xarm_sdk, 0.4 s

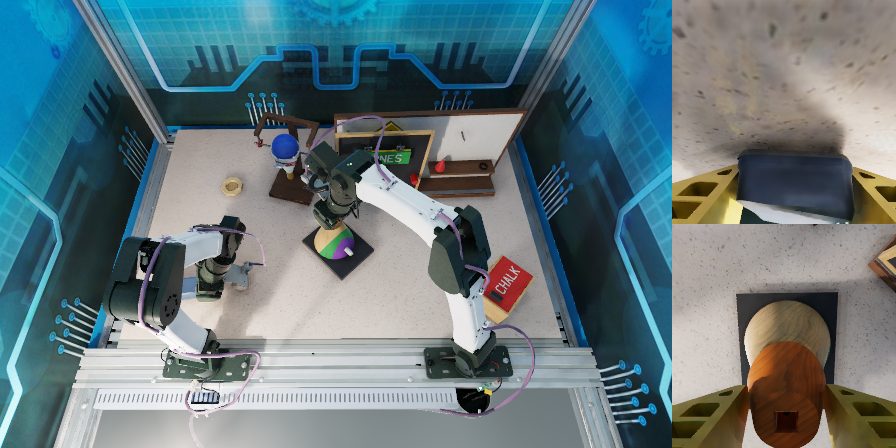R 328 7 157, 19 18 -96, 69 -73 0, 41. L 200 350 17, -7 49 -87, -99 -16 -1, 51. Camera -158 -4 961, 50 0 -87, -1 -100 -1
right.set_servo_cartesian([327.6, 7.4, 156.8, 180.0, -15.2, 43.5])
right.set_gripper_position(375)
left.set_servo_cartesian([199.7, 350.0, 16.8, -179.0, 29.6, -80.3])
left.set_gripper_position(467)

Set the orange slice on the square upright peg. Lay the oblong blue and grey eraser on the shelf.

right.set_servo_cartesian([329.1, 8.2, 145.6, 180.0, -15.9, 43.5])
right.set_gripper_position(324)
left.set_servo_cartesian([199.8, 350.0, 16.7, -179.1, 29.6, -80.3])
left.set_gripper_position(410)
